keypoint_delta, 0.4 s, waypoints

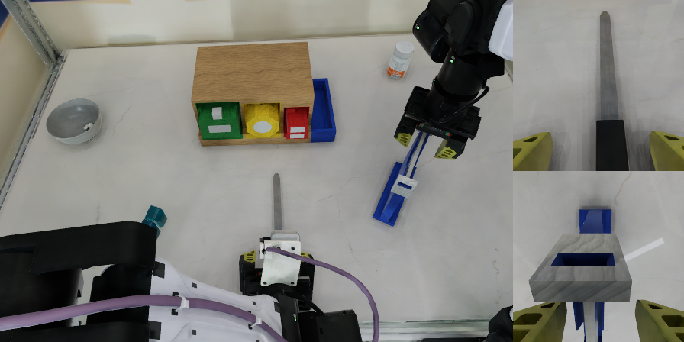R 256 494 357, 0 100 -2, 87 -1 -49, 44. L 4 598 209, -2 52 86, 100 4 0, 63. Camera 619, -4 84 54, 100 5 0

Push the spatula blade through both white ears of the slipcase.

R499505504494499510502501506 L504502504510504495501510496
